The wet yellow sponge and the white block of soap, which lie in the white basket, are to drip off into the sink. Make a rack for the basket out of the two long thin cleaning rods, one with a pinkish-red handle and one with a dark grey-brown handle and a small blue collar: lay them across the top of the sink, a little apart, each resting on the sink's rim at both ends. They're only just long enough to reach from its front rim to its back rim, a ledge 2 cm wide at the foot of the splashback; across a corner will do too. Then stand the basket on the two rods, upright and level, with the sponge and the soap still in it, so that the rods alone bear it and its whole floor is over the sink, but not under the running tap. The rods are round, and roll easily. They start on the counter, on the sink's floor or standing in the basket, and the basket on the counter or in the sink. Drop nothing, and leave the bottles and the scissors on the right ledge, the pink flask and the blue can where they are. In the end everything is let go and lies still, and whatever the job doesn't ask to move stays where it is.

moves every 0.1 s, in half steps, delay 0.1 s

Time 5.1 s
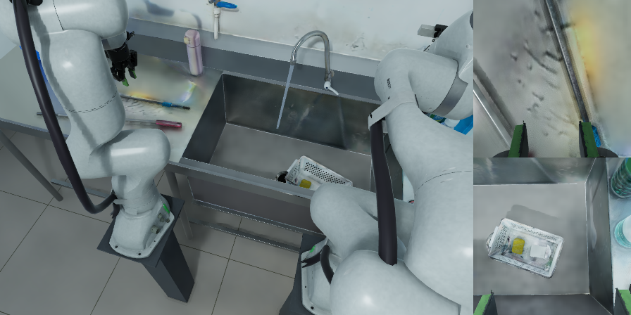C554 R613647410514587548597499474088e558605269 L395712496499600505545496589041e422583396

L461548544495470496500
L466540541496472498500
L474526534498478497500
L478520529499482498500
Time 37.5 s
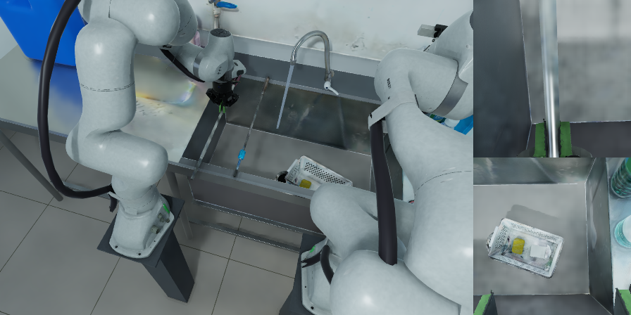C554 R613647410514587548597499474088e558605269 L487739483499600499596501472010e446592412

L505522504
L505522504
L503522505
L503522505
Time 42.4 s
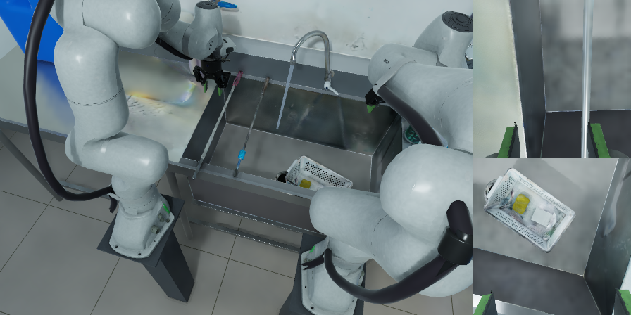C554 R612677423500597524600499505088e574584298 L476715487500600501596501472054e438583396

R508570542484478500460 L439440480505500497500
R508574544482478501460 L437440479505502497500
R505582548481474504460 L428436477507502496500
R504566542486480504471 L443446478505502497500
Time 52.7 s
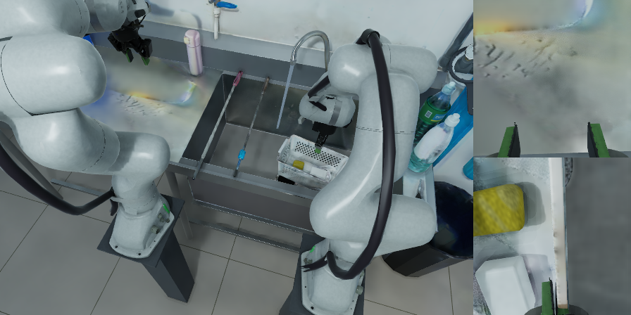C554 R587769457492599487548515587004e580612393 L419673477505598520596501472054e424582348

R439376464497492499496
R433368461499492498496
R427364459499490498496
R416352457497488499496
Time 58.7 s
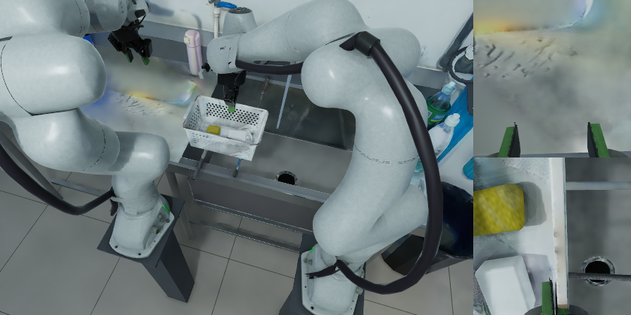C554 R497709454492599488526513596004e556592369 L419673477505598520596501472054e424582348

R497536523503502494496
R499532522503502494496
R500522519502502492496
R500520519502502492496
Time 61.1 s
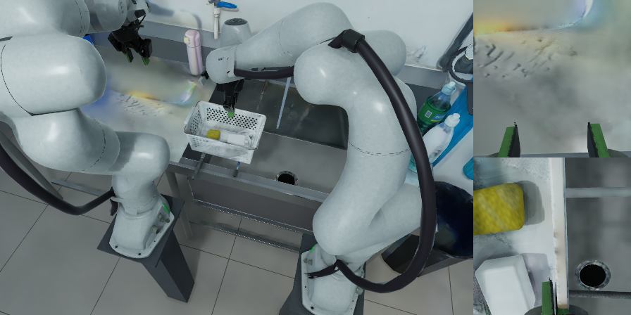C554 R496718458494599489528512595004e554596374 L419673477505598520596501472054e424582348

hold
hold
hold
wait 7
R501500497500500500540
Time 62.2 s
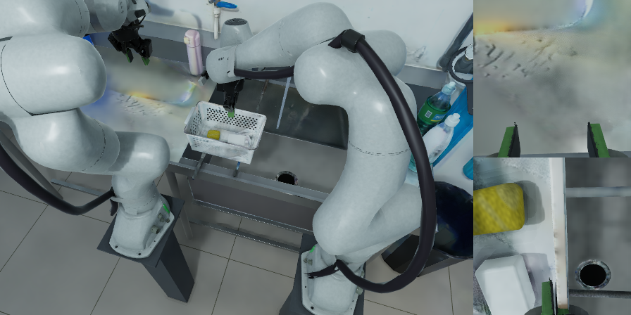C554 R497718458495599489528512595004e554596374 L419673477505598520596501472054e424582348

R501500497500500500540
R501500497500500500540
R500498500502500499528
R501498502502500499515
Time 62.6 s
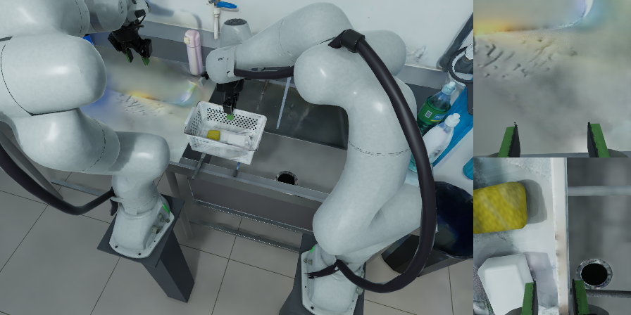C554 R497718457495599489527512595041e554596374 L419673477505598520596501472054e424582348

hold
hold
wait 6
R499476503
R501454506
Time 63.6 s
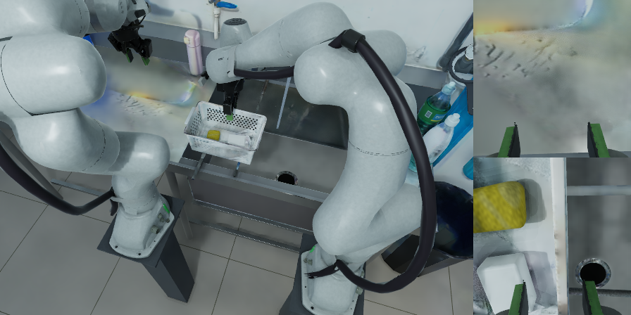C554 R497718457495599489527512596044e555596374 L419673477505598520596501472054e424582348

R504430507
R506416506
R506394506
R506380506
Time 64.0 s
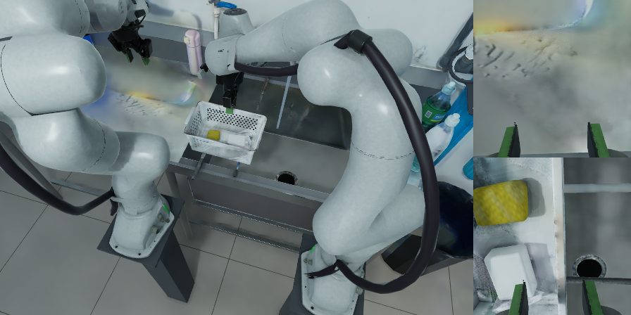C554 R497707458496599491527510596044e556593370 L419673477505598520596501472054e424582348

R506382506
R506390506
R503430505
R502466503
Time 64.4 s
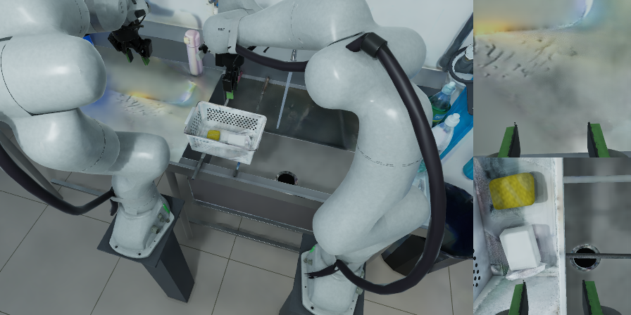C554 R498689459497600492527509596044e557590366 L419673477505598520596501472054e424582348

R498494501495502503500
R498508501495502503500
R498508501495502503500
R498508501495500503500
R497508502495500503500
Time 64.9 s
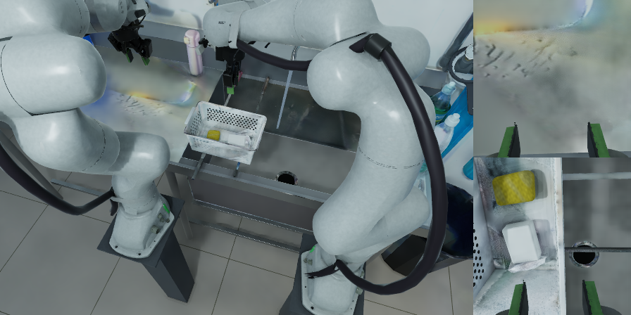C554 R498687459497600491527509596044e558589365 L419673477505598520596501472054e424582348

R494508501
R489506502
R488504503
R489500502
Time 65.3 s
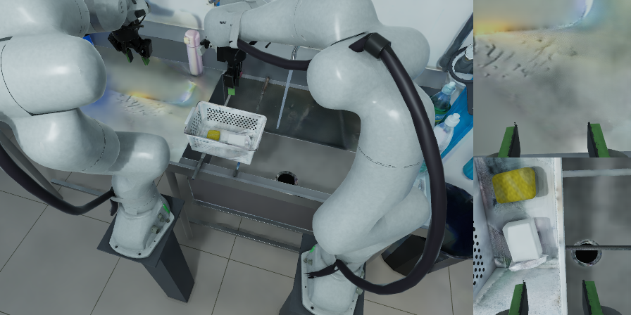C554 R498688459496599490528511595044e558590365 L419673477505598520596501472054e424582348

R492498502
R497498502
hold
hold
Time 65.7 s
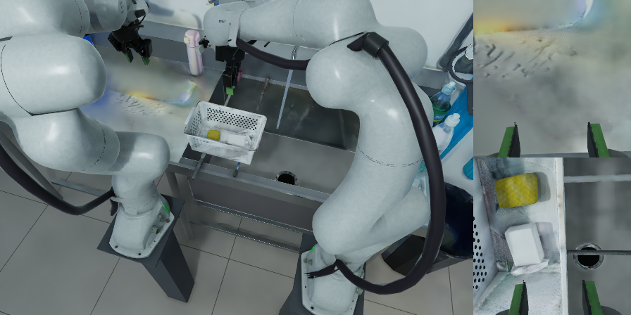C554 R497688460495599489527512595044e558590366 L419673477505598520596501472054e424582348

hold
hold
hold
hold
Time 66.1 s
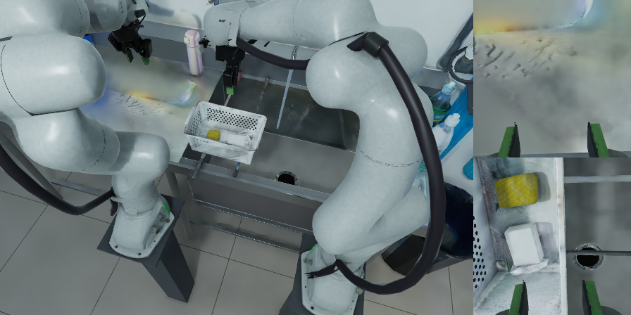C554 R497688460495599489527512596044e558590366 L419673477505598520596501472054e424582348

hold
hold
hold
hold
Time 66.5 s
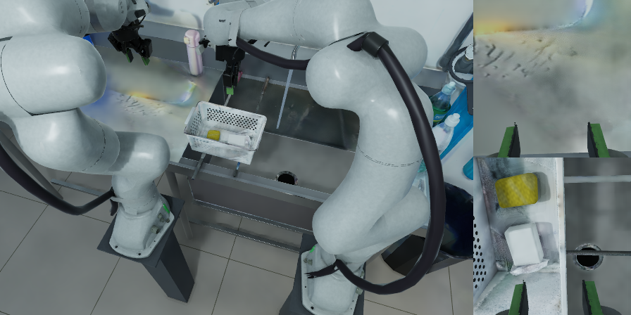C554 R497688460495599489527512596044e558590366 L419673477505598520596501472054e424582348

hold
hold
hold
hold
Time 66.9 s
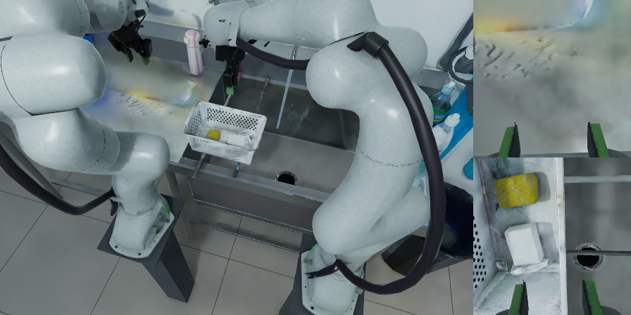C554 R497688460495599489527512596044e558590366 L419673477505598520596501472054e424582348

hold
hold
hold
hold
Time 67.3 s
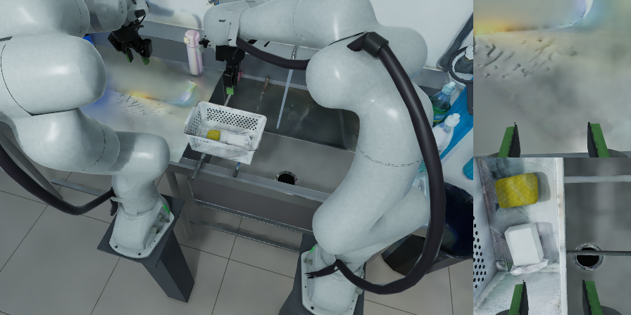C554 R497688460495599489527512596044e558590366 L419673477505598520596501472054e424582348

done
